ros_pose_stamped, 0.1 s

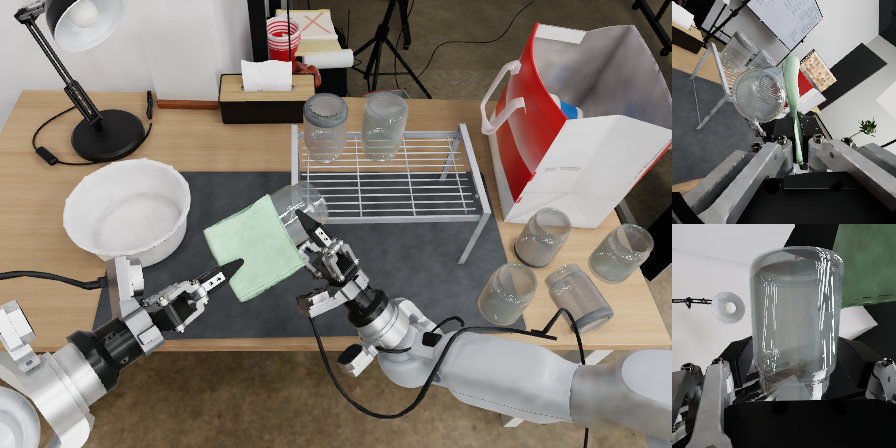R 575 35 287, 47 62 62, -48 -41 77, 74. L 473 97 329, 69 -71 -15, -37 -52 77, 6. Camera 153 14 857, 58 -6 -81, -5 -100 4
right_pose: {position: {x: 0.5748, y: 0.0351, z: 0.2868}, orientation: {x: 0.110, y: 0.419, z: 0.833, w: 0.345}}
right_gripper: {position: 0.0743}
left_pose: {position: {x: 0.4725, y: 0.0971, z: 0.3290}, orientation: {x: 0.757, y: 0.034, z: 0.432, w: 0.490}}
left_gripper: {position: 0.0064}

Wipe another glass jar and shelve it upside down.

right_pose: {position: {x: 0.5726, y: 0.0306, z: 0.2854}, orientation: {x: 0.084, y: 0.391, z: 0.847, w: 0.350}}
right_gripper: {position: 0.0338}
left_pose: {position: {x: 0.4759, y: 0.1017, z: 0.3272}, orientation: {x: 0.753, y: 0.095, z: 0.397, w: 0.516}}
left_gripper: {position: 0.0000}
